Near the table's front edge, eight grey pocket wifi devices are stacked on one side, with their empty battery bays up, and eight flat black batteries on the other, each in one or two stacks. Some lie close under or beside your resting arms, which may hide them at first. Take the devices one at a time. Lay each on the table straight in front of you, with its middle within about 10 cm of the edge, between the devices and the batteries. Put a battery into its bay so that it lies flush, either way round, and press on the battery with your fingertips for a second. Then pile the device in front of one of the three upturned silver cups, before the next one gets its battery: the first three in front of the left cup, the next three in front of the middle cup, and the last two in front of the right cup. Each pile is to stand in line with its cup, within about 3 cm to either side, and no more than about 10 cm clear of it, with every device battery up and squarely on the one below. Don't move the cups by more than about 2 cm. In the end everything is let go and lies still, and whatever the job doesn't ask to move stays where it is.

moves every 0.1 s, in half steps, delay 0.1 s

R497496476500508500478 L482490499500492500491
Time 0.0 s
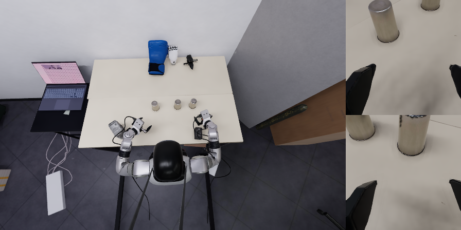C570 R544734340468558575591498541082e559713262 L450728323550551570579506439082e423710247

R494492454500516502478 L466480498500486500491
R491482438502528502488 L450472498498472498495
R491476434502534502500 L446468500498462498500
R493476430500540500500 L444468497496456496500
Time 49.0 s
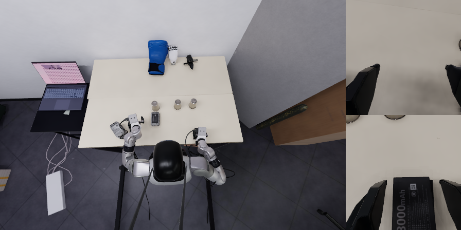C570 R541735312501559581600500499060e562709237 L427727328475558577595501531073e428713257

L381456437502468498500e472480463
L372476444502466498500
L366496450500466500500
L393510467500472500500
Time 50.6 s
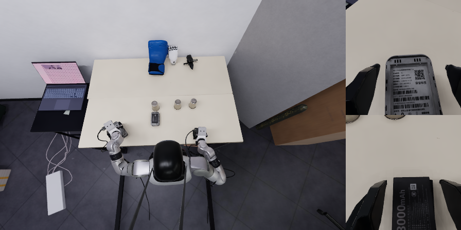C570 R541735312501559581600500499060e562709237 L394724315453559566581500558073e422709247

hold
R500518502504500498500 L498524500500494502500
R500536504506500498500 L496548500502488504500
R500532504506500496500 L496542502502490504500
R500514502 L498518502
hold
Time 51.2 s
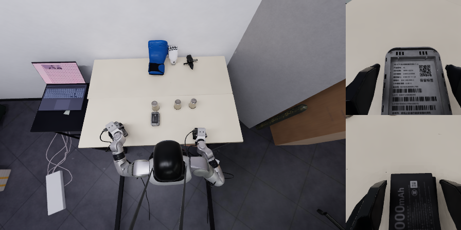C570 R542740313502557582600499498060e560710235 L393729314449557564578501562073e425711246

L504502500
L504502500498502500480
L504502500498502500480
R498500500500500502477 L504502502500502500488
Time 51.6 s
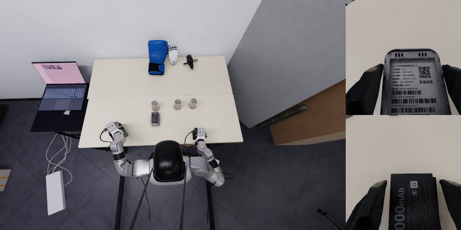C570 R542740313502557582600499498060e560710235 L393729315448557564578501562064e425711246

R498500500500500502477 L504502502500502500490
R500500500500500500488 L502502500500500500490
R500500500500500500490 L502502500498500498490
R500500500500500500490
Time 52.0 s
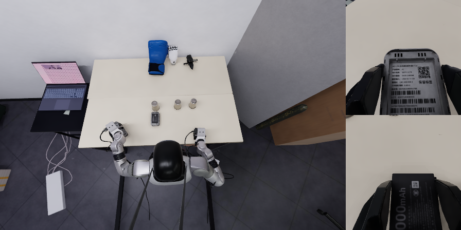C570 R541740313502556582600499499048e560710235 L393729315448557564579501562063e425711246

R500500500500500500490
R500484500 L500474500
R500468500 L500448500
R498468500 L548452490502510500490
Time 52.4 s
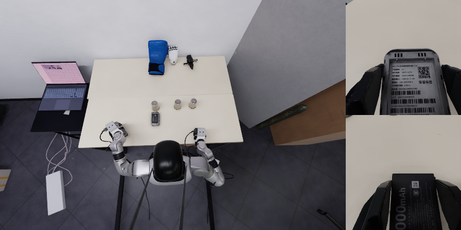C570 R542739313502557582600499498048e560710235 L393728314449558563578502562063e425712246

R498480502e516488509 L599474478504520500490
R500492502e514488507 L641496474504528500490
R498494502 L653498477504530502490
L661506485504534502490
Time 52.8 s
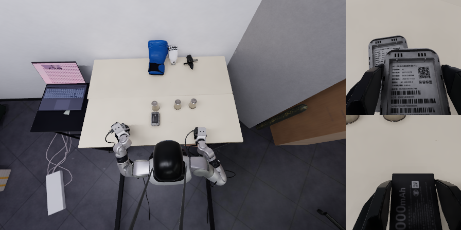C570 R542736313502556583600498499048e562708236 L410725310456558568584501554063e429715244

L663516489502534500490
L662524493500534500490
L658530497500532502490
L658536501500532504490
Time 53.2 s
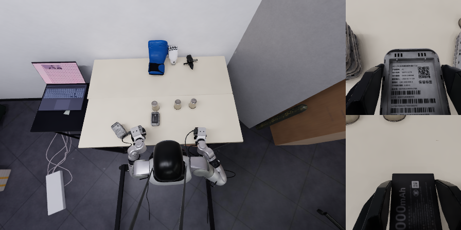C570 R542736313502556582600498499048e562708236 L439728309471558576593499536063e441722242

L658538503502532504490
Re510490504 L660538507502532502490
Re510490504 L608524505502522500490e518504507
Re506494502 L556508503502512498490e498500510
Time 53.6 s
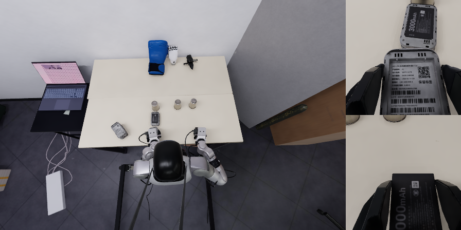C570 R541736313502556583600498499048e563708237 L464736309483559579598502519063e450724241

Re500500500 L520498499e486498509
R504502500e502498502 L514498499e486498509
R504502500e502498502 L516498499e486498509
L570514503500514496490
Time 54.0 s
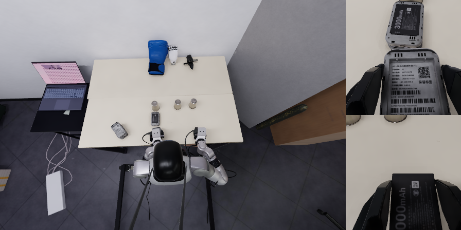C570 R541736313502556583600499499048e563707237 L467736309484558580598502517063e449724243

Re502498502 L566514503500512498490e511502519
Re502498502 L540510502502508500490e499500516
Re502498502 L506502498e483498511
Re500500500 Le481496513
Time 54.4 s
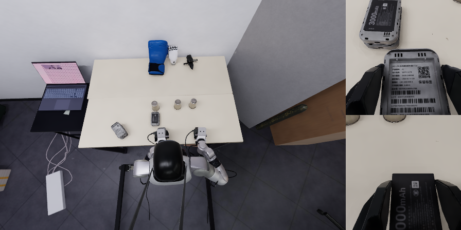C570 R542736313502556583600498499048e564707237 L475738310490558581599501511063e450724246

Re500500500 Le483496515
L553520512498504500490
Re502500502 L550522512e521502527
Re502500502 L530516507e507500522
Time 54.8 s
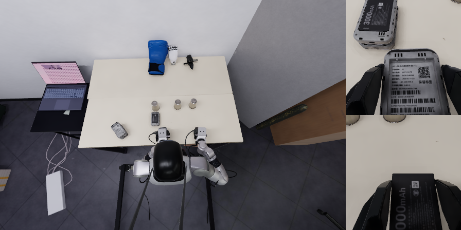C570 R542736313502556583600498499048e564707237 L480740311492558581600500510063e449724249

Re502500502 L496506500e481496515
L550520512502504500490
L547530528
L524534541
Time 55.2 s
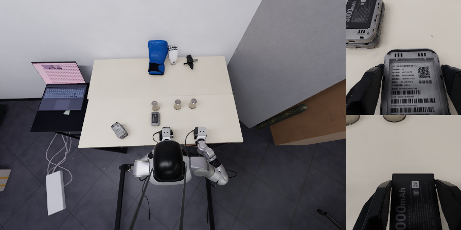C570 R542736313502556583600498499048e564707237 L486742312494559581600500508063e451724252

L489520532
L487508517
L490498508
L492496506
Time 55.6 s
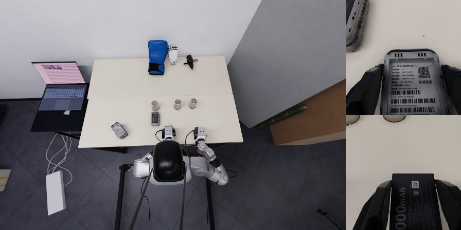C570 R542736313502556583600498499048e564707237 L487747316494559580600501507063e453724255

L494496506
L494496506
L496496504
L498496502
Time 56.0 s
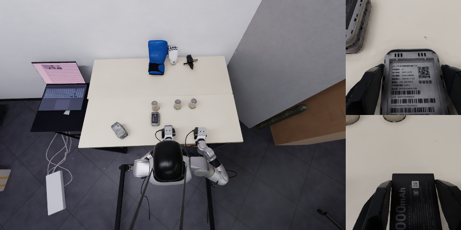C570 R542736313502556583600498499048e564707237 L487746316494558581600501507063e453724255

hold
hold
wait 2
L500508502
L500518502502502500490
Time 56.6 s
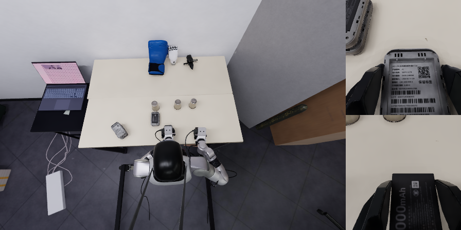C570 R542736313502556583600498499048e564707237 L487746317493558581600501508063e453724256

L500516502
L500510500
L500506498500500500514
L500504498498498500511
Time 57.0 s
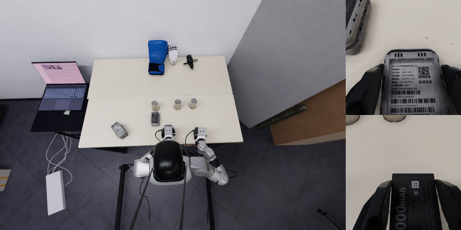C570 R542736313502556583600498499048e564707237 L487747317494557582600501507064e452724255

L500504498498498500507
L498506496
L498504498
hold
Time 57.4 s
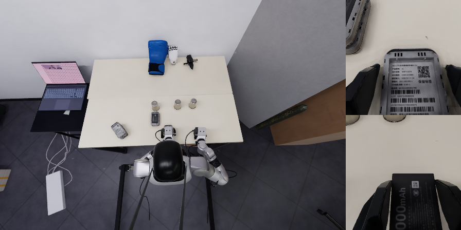C570 R542736313502556583600498499048e564707237 L487748317493557582600501507073e453724255

L500482500
L500462500
R468490501 L472454493
R436482499 L441460485
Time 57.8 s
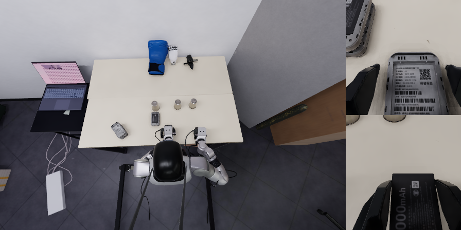C570 R542736313503556583600498498048e563708238 L486744317492557582600502508073e451724255

R384492497 L397458485500504498500e428490463
R356512492 L376452492500508496500e408476460
R338526491496490502490e395572563 L363444514500518496500
R342534489496488500490 L365442530500524496500
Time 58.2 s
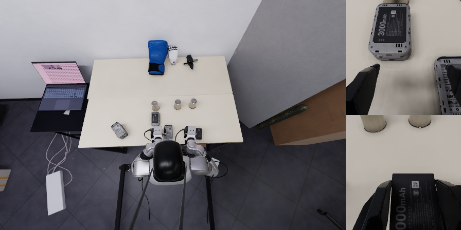C570 R521734314501555584600502498048e553718248 L466738315494558581600503506073e439721250

R342540489496484502490 L401452530500520494500
R396526491498488502490e439516519 L451470518500510492500e458462494
R396524493500486502490 L467482517500506494500
R432514497502490502490e467504515 L475490511e484482497
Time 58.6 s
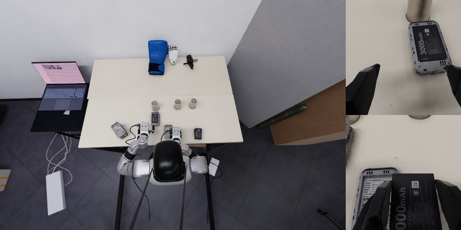C570 R499739313495557582600504504048e537725254 L451732319504558581600501495073e424711249

R452506496502492504490e481500517 L478494507e488488497
R468506497 L492496504
R466500496502494504490e489500514 L490496504e496496498
R454506496502492504490 L490496504
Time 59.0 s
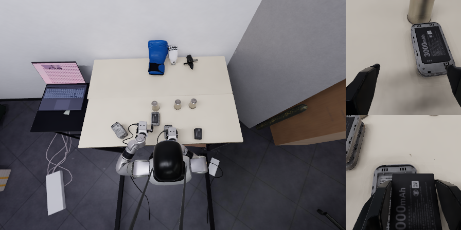C570 R492742313492557582600504506048e534725256 L449731320506559581600500493073e423710249

R468500499502494504490 L490496504
R474498499 L494496502
R484492499 L498496502
R486492499 L498498500
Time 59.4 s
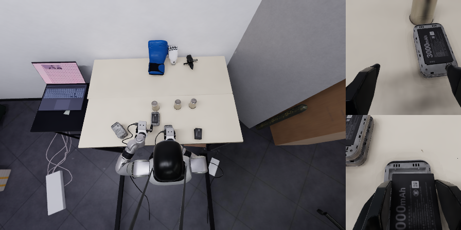C570 R489744313491557581600505508048e532725257 L448731320505558581600500494073e423709249

R486492499
R486490499
R490492500
R494496498
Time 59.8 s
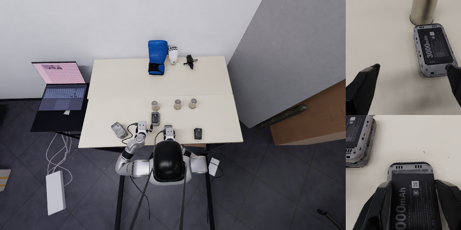C570 R488743313490557582599506508048e532725257 L448731320505558581600500494073e423709249

R496498500
hold
hold
hold
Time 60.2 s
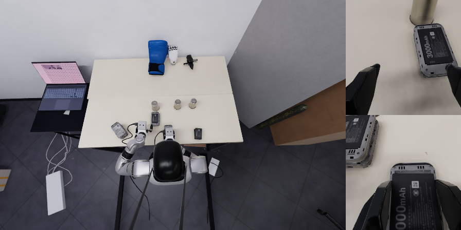C570 R487742313489556582599506509048e532725258 L448731320505558581600500494073e423709249

hold
R495500516506504500490
R488498534510508500490
R491500526508508500490
R499504512e496498506 Le500500498
R504504500
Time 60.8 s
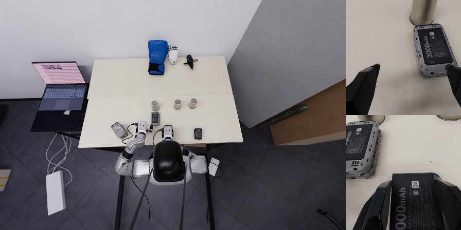C570 R485742317491553585600507506048e529725259 L448731320505558581600500494073e423709249

R506506496
R508508492
R510508490
R506502494e510500496 Le500500500
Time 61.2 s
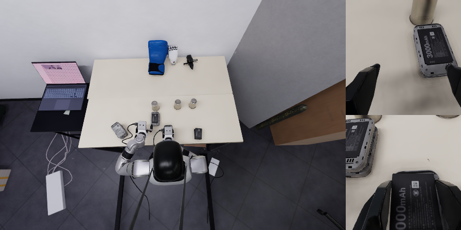C570 R486743316492553585600506506048e530725259 L448731320505558581600500494073e423709249

R506500494
R508504494
R508506490
R506504494
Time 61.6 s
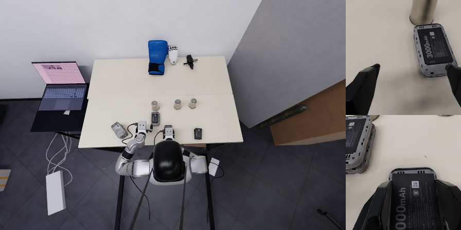C570 R487744315492553585600506506048e532725258 L448731320505558581600500494073e423709249

R504498498
R502498500500500500514
R502498498500500500508
hold
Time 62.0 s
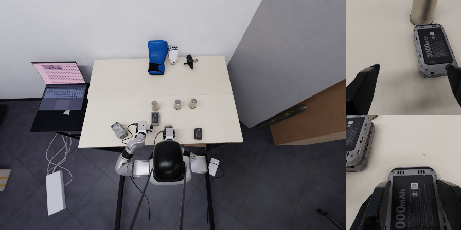C570 R487744315492553585600506506054e532725258 L448731320505558581600500494073e423709249

hold
hold
hold
hold
R500502500498500500466e502500502 Le500500500
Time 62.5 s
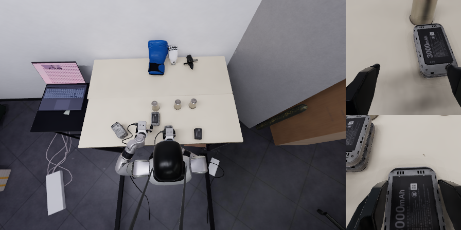C570 R488744315492552585600506506056e532725258 L448731320505558581600500494073e423709248

R498500494492500492466
R498498496492500492480e491498512 Le500500500
R496494492489500485500
R498500494492502490500
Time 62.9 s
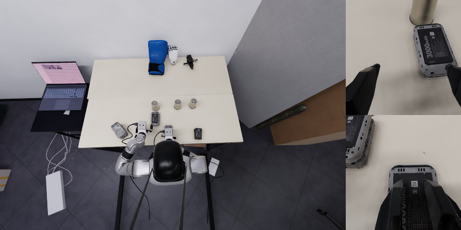C570 R487744314494556583600502506023e531725259 L448731320505558581600500494073e423709248

R500506498494502494500
R504516502
R502520502
R502518502
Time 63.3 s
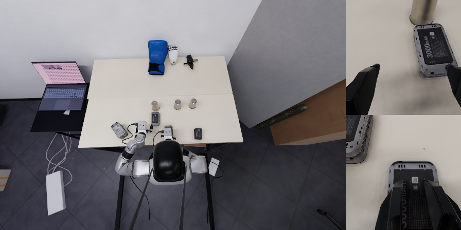C570 R487745313496558581600499505023e530725259 L448731320505558581600500494073e423709248

R502514502
R502512500
R502512498
R504512496
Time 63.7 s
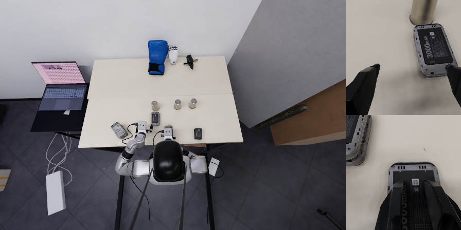C570 R487745314497557582600500504023e530725259 L448731320505558581600500494073e423709248

R504512496
R502512496
R504512496
R504512496
R504512496
R504512496
R504512496
R502512496
R502512496
R504512496
R504512496
R504512496
R504512496
R504512496
R504512496
R504490496
R504468496
R542446494498500498537
R582432496500504502537
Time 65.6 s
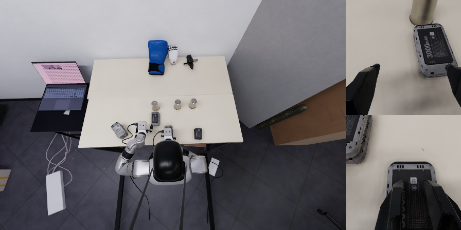C570 R488743313497558581600498505030e531725259 L448731320505558581600500494073e423709249

R620440497500504502524e562498467 L532510497500496500500
R632448502502504504506e570492459 L564520493500492500500
R646462509502506502500 L611532489500488500500
R648468513504504502500 L631540484500482504500
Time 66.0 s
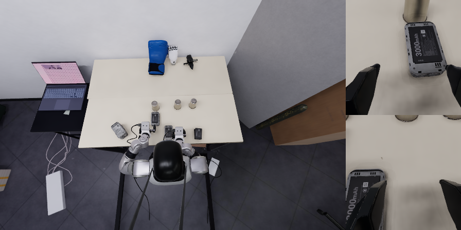C570 R509734312500559581600498502060e542723253 L456733319503559581600499498073e429714251

R644492508504504504500 L647542483502488504500
R644512506504506504500 L645544480502496508500
R612514511508506504500 L613534485502502508500
R585508518510506500500 L583522490502504506500
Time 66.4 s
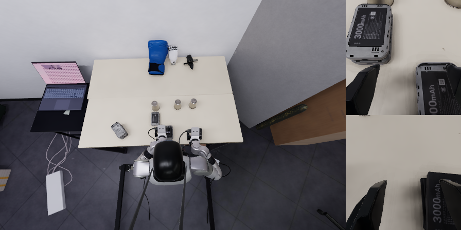C570 R533736310500562579600499501060e559714242 L480741317497559581600499505073e447723254

R545500516508504500500 L542510494
R528496511506504498500 L526500497e522502493
R516496507 L514494499e514502493
R516498505 L512494499
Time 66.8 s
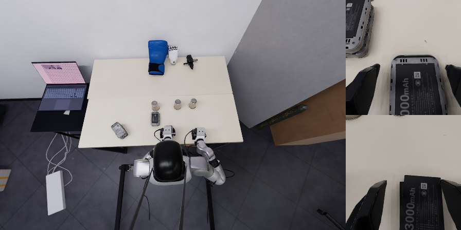C570 R539737312499559581600501500060e561710237 L486743316495559581600501505073e454724255

R516498505 L512494499
R514498503 L514494497
R510498502 L512494499
R506500500 L508496498
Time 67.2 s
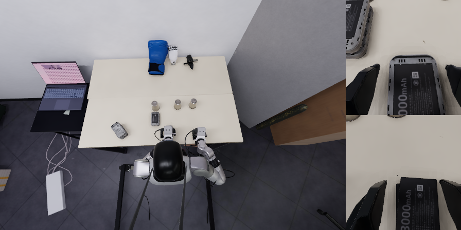C570 R541737313501559581600500499060e561709237 L487743316495559581600502504073e455724254

L504498500
hold
hold
hold
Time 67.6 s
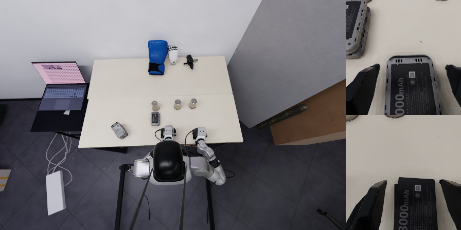C570 R541737313501559581600500499060e562709237 L487742316496558581600501504073e455724254

L500524502502498500500
L498546502
L494542502
L494522500
L496506500
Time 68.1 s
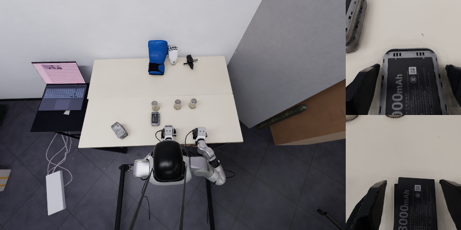C570 R541737313501559581600500499060e562709237 L488748316496558582600501504073e454724253

L496504500
L496504498500498500480
L496504498500498502480
L496502500500500500488
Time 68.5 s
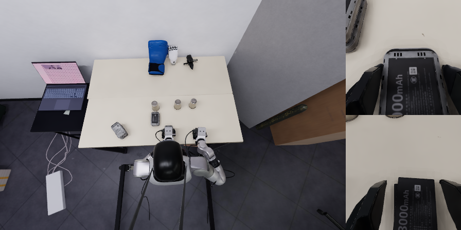C570 R541737313501558581600500499060e562709237 L488748316496557582600501505064e454724253

L498502500498500500490
L498502498498500500490
L498502498498500500490
L498468500
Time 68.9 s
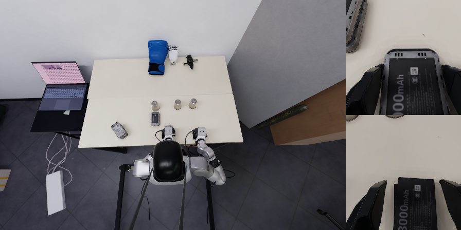C570 R541737313501558581600500499060e562709237 L487748316496557582600501504063e454724253

L500436500
L475424521
L452430540
L423448557e480490537
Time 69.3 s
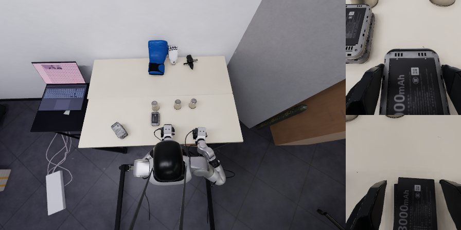C570 R541737313501558581600500499060e562709237 L484739318495558581600502505063e454724256

L417454564e476486541
L409484562
L407506558500504498490
L430522539
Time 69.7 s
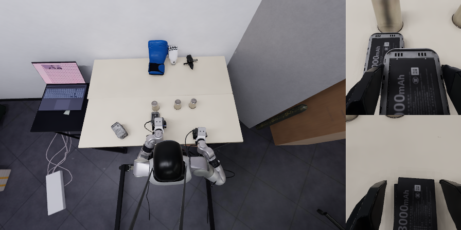C570 R541737313501558581600500499060e562709237 L469735328496558581600502504063e448722261

L457516528
L483506517504498494490
L485500511
L496492508
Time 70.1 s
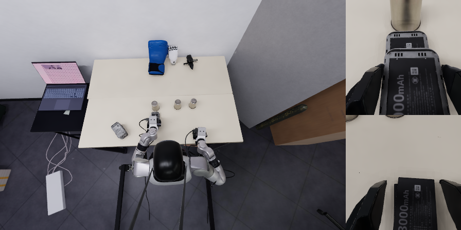C570 R541737313501558581600500499060e562709237 L462739331497560580600501503063e441720261

L498492506
L498492506
L498492506
L498492506
L498494504
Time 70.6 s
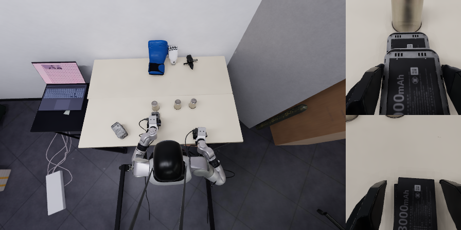C570 R541737313501558581600500499060e562709237 L462739332497559581600501503063e441720261

L500494504
L500496502
hold
hold
